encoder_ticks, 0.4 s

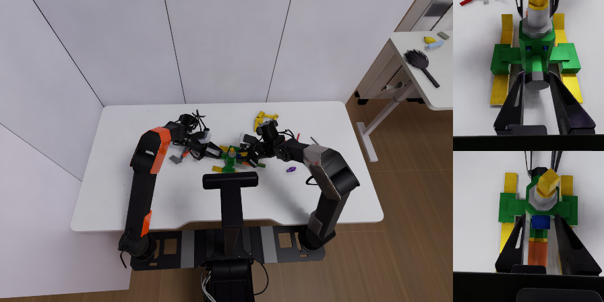R joints 30 103 -60 5 30 -33, 305 -59 76, 22 70 -68, 96 -29 0, 34. L joints -24 132 -91 32 -67 75, 332 19 43, -28 -88 -38, -95 30 0, 29. Camera -144 24 921, 49 -3 -87, -5 -100 1
2385,3220,1365,2110,2384,1673,34,1777,3548,1017,2407,1289,2906,29

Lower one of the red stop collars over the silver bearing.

2327,3173,1362,2181,2412,1651,34,1777,3548,1017,2407,1289,2906,23
